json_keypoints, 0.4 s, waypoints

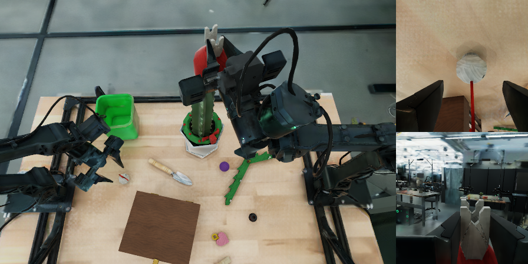R 173 -54 512, 94 31 16, 31 -95 4, 24. L 54 253 59, -27 -45 -85, 86 -52 0, 52. Camera -149 -7 843, 40 -2 -91, -3 -100 1
{"right": {"points": [60.0, -91.1, 492.9, 165.8, -33.3, 511.1, 179.2, -75.0, 512.7]}, "left": {"points": [86.4, 306.4, 161.7, 84.7, 234.0, 59.4, 22.8, 271.4, 59.5]}}

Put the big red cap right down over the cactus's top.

{"right": {"points": [54.5, -72.9, 470.5, 164.7, -27.0, 490.1, 172.7, -56.5, 489.8]}, "left": {"points": [86.4, 306.3, 161.6, 85.1, 233.8, 59.2, 22.5, 271.7, 59.3]}}
